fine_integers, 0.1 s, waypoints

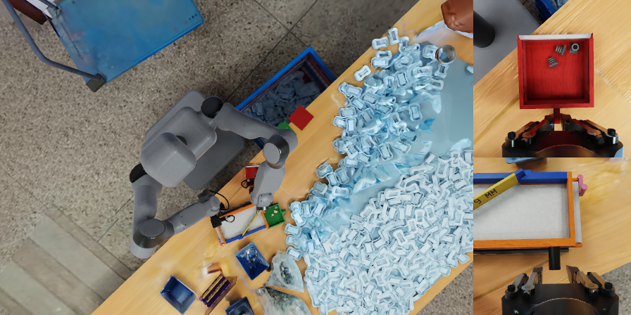R 340 -122 112, 24 -9 -97, -37 -93 0, 35. L 402 93 32, -2 0 -100, 64 77 -1, 9. Camera 153 167 2011, 3 -2 -100, 69 72 1
33977,-12232,11244,30171,-5716,3981,3501,40220,9286,3150,-10560,-29396,37,899

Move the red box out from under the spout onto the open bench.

33999,-12253,11240,30125,-5826,3955,3640,40446,9553,2610,-10631,-29380,-12,2556
